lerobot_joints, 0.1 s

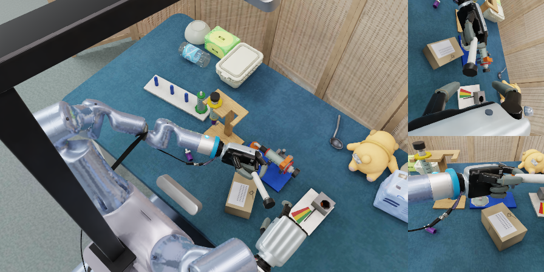R joints -18 -94 4 -110 -117 90 -30, 257 -221 254, 65 45 -61, 73 -15 67, 54, tips 3 62 133, 5 137 141, -7 87 84, -25 86 81, -44 91 80. L joints -33 -117 -50 -72 4 -17 42, 322 -109 197, -48 -85 23, 81 -53 -24, 17, tips -1 73 134, 1 115 142, 11 83 87, 29 84 82, 48 90 80. Camera -112 -302 1196, 38 34 -86, 67 -74 0
{"right_j1.pos": -17.9, "right_j2.pos": -94.3, "right_j3.pos": 3.8, "right_j4.pos": -110.4, "right_j5.pos": -116.9, "right_j6.pos": 90.0, "right_j7.pos": -29.5, "right_grip.pos": 54, "right_thumb_x.pos": 3.3, "right_thumb_y.pos": 62.5, "right_thumb_z.pos": 132.9, "right_index_x.pos": 5.1, "right_index_y.pos": 136.8, "right_index_z.pos": 140.6, "right_middle_x.pos": -6.9, "right_middle_y.pos": 86.9, "right_middle_z.pos": 83.8, "right_ring_x.pos": -25.1, "right_ring_y.pos": 86.3, "right_ring_z.pos": 80.6, "right_little_x.pos": -44.3, "right_little_y.pos": 91.0, "right_little_z.pos": 80.2, "left_j1.pos": -33.4, "left_j2.pos": -116.9, "left_j3.pos": -50.2, "left_j4.pos": -71.7, "left_j5.pos": 3.6, "left_j6.pos": -17.4, "left_j7.pos": 42.5, "left_grip.pos": 17, "left_thumb_x.pos": -0.6, "left_thumb_y.pos": 72.9, "left_thumb_z.pos": 134.3, "left_index_x.pos": 1.1, "left_index_y.pos": 115.2, "left_index_z.pos": 141.7, "left_middle_x.pos": 11.1, "left_middle_y.pos": 82.6, "left_middle_z.pos": 86.8, "left_ring_x.pos": 29.0, "left_ring_y.pos": 83.6, "left_ring_z.pos": 82.3, "left_little_x.pos": 47.7, "left_little_y.pos": 89.6, "left_little_z.pos": 79.8}

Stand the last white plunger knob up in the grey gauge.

{"right_j1.pos": -17.9, "right_j2.pos": -94.3, "right_j3.pos": 3.8, "right_j4.pos": -110.4, "right_j5.pos": -116.9, "right_j6.pos": 90.0, "right_j7.pos": -29.5, "right_grip.pos": 52, "right_thumb_x.pos": 3.3, "right_thumb_y.pos": 62.4, "right_thumb_z.pos": 132.9, "right_index_x.pos": 5.1, "right_index_y.pos": 136.9, "right_index_z.pos": 140.6, "right_middle_x.pos": -6.9, "right_middle_y.pos": 86.9, "right_middle_z.pos": 83.8, "right_ring_x.pos": -25.1, "right_ring_y.pos": 86.3, "right_ring_z.pos": 80.8, "right_little_x.pos": -44.3, "right_little_y.pos": 91.0, "right_little_z.pos": 80.2, "left_j1.pos": -34.3, "left_j2.pos": -118.3, "left_j3.pos": -50.6, "left_j4.pos": -70.4, "left_j5.pos": 2.8, "left_j6.pos": -17.9, "left_j7.pos": 41.7, "left_grip.pos": 0, "left_thumb_x.pos": -0.6, "left_thumb_y.pos": 72.8, "left_thumb_z.pos": 134.3, "left_index_x.pos": 1.1, "left_index_y.pos": 114.7, "left_index_z.pos": 141.5, "left_middle_x.pos": 11.1, "left_middle_y.pos": 82.6, "left_middle_z.pos": 86.8, "left_ring_x.pos": 28.9, "left_ring_y.pos": 83.6, "left_ring_z.pos": 82.2, "left_little_x.pos": 47.7, "left_little_y.pos": 89.6, "left_little_z.pos": 79.9}
